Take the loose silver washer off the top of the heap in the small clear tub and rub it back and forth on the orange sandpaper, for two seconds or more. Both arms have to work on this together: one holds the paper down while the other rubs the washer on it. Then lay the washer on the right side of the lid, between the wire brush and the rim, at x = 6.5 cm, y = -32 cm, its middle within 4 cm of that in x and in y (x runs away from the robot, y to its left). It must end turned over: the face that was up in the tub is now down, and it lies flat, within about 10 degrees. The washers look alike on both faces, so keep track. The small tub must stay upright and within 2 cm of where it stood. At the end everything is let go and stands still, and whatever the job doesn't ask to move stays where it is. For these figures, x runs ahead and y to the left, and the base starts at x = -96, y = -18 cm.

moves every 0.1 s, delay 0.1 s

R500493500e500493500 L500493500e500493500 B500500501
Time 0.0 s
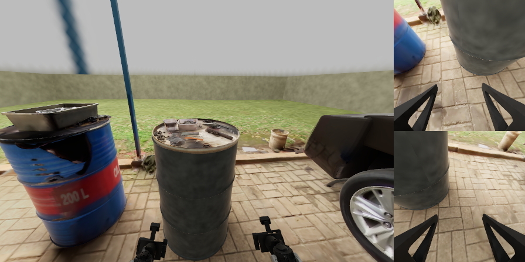C522 R588690367508561579599484502089e583663215 L447699361493564576599513499090e453663211 E500520

R499488499e500486500 L496487500e499486500
R499482499e500480500 L496481500e499480500
R499479499e500477500 L497478499e499477500
R500478500e500477500 L497477499e499477499
R500478500e500477500 L498478499e500477500
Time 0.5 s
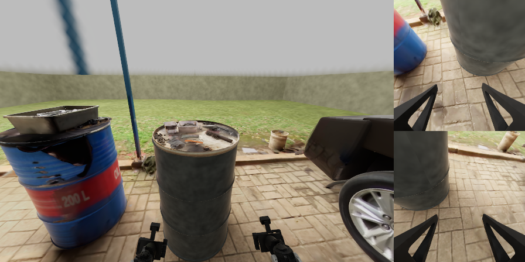C522 R588690367508560579599484502089e583663215 L447699362493564576599513499090e453663211 E500520

R500478500e500477500 L499478499e500477500
R500477500e500477500 L500478499e500477499
R500477500e500477500 L499478499e499477499
R500477500e500477500 L499478499e499477500
R500478499e500477500 L499478499e500477500
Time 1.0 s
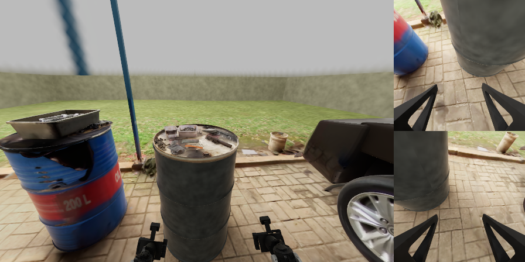C522 R588690367508560579599484502089e583663215 L447699362493564576599513499090e453663211 E500520

R500478500e500477500 L499478499e500477500
R500478500e500477500 L499478499e500477500
R500477500e500477500 L498478499e499477500
R500477500e499477500 L499478499e500477500
R500477500e499477500 L499479499e500477500
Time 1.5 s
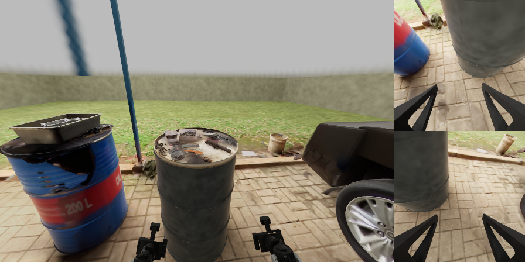C522 R588690367508560579599484502089e583663215 L447699362493564576599513499090e453663211 E500520

R499477500e500477500 L499478499e500477500
R500477500e500477500 L498478499e499477500
R500478500e500477500 L499478499e499477500
R500478500e500477500 L499478499e500477500
R500477500e500477500 L499478499e500477500
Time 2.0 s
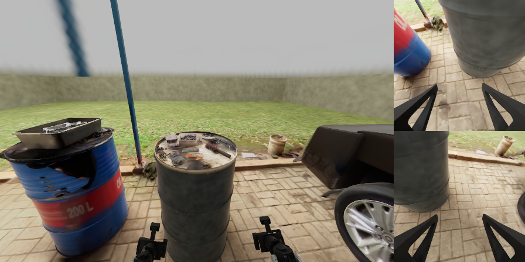C522 R588690367508560579599484502089e583663215 L447699362493564576599513499090e453663211 E500520

R500477500e500477500 L499478499e500477500
R500477500e500477500 L499478499e499477500
R500477500e500477500 L499478499e500477500
R500478500e500477500 L498478499e500477500
R500478500e500477500 L499478499e500477500
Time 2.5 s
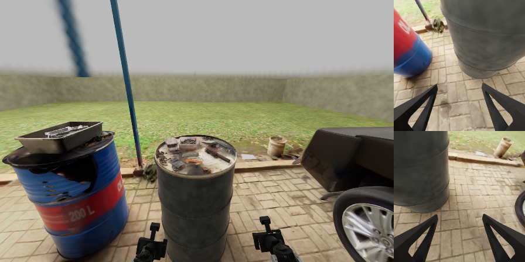C522 R588690367508560579599484502089e583663215 L447699362493564576599513499090e453663211 E500520

R500477500e500477500 L499479499e499477499
R500477500e500477500 L499478499e499477500
R500477500e500477500 L499478499e500477500
R500477500e500477500 L499478499e500477500
R500477500e500477500 L499478499e500477500
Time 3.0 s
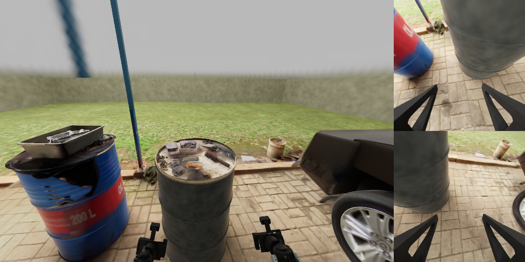C522 R588690367508560579599484502089e583663215 L447699362493564576599513499090e453663211 E500520

R500477500e500477500 L499478499e500477500
R500477500e500477500 L499479499e500477500
R500477500e500477500 L499478499e500477500
R500477500e500477500 L499478499e499477500
R500477500e500477500 L500478500e499477500
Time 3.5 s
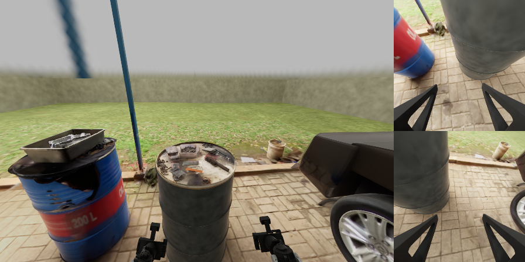C522 R588690367508560579599484502089e583663215 L447699362493564576599513499090e453663211 E500520

R500477500e500477500 L500478500e500477500
R500477500e500477500 L499477500e500477500
R500477500e500477500 L499477499e500477500
R500477500e500477500 L500477499e500477499
R500477500e500477500 L500478499e500477500
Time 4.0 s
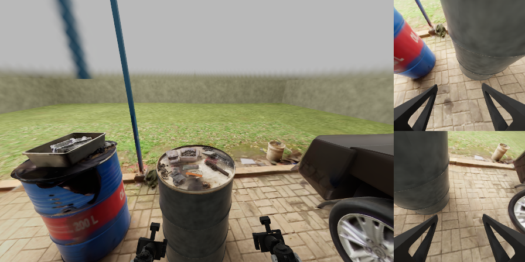C522 R588690367508560579599484502089e583663215 L447699362493564576599513499090e453663211 E500520

R499477500e500477500 L499478500e499477500
R500477500e500477500 L499477500e500477500
R500477500e500477500 L499477500e500477500
R500477500e500477500 L500477500e500477500
R500477500e500477500 L500478499e499477499
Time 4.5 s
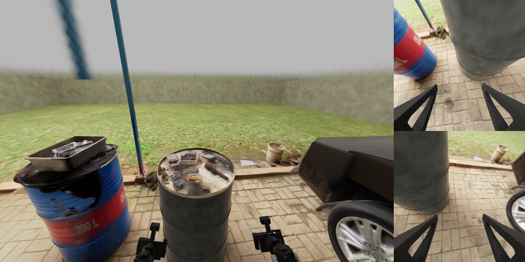C522 R588690367508560579599484502089e583663215 L447699362493564576599513499090e453663211 E500520

R500477500e500477500 L500478499e500477499
R500477500e500477500 L499478499e500477500
R500477500e500477500 L499478500e500477500
R500478500e500477500 L499478500e500477500
R500478500e500477500 L500477499e500477499
